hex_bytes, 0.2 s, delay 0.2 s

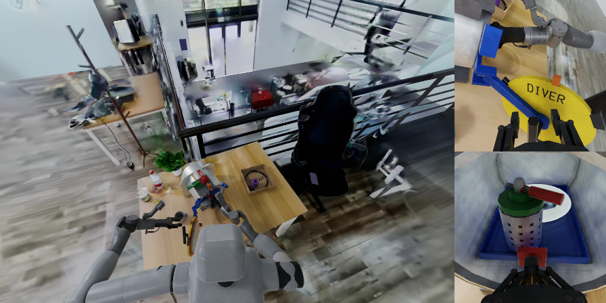R -132 1179 569, -64 31 70, 74 -1 67, 0. L -305 1057 351, 87 46 19, 44 -53 -72, 46. Camera 1292, -1 76 65, 100 1 0

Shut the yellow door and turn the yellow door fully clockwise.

7F87FA7FF800800800FFF81F80E8067FD8048125E8
